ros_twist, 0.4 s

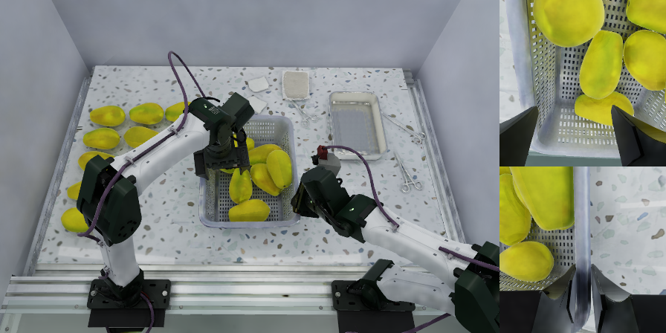R 222 -119 96, 65 26 -71, 2 -94 -33, 14. L 283 73 141, 25 1 -97, 17 -98 4, 78. Camera -159 7 962, 49 0 -87, 1 -100 0

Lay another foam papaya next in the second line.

right_twist: {linear: {x: 0.000, y: 0.000, z: 0.000}, angular: {x: 0.00, y: 0.00, z: 0.00}}
right_gripper: {position: 0.000}
left_twist: {linear: {x: -0.013, y: -0.022, z: -0.032}, angular: {x: 0.00, y: -0.04, z: -0.18}}
left_gripper: {position: 0.079}
